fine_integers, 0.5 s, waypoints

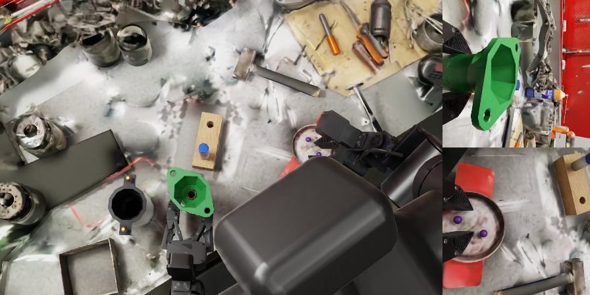R 205 -239 64, 36 23 -90, 55 -83 1, 29. L 258 54 67, 81 -52 -26, -54 -84 2, 50. Camera 99 71 1203, 19 -11 -98, -49 -87 0
20471,-23934,6376,-28277,-8565,-6427,2910,25756,5443,6718,21604,-6078,16419,4989

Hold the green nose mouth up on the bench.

20181,-23947,6081,-28297,-8476,-6268,2817,25889,5260,5292,21608,-6361,16496,704
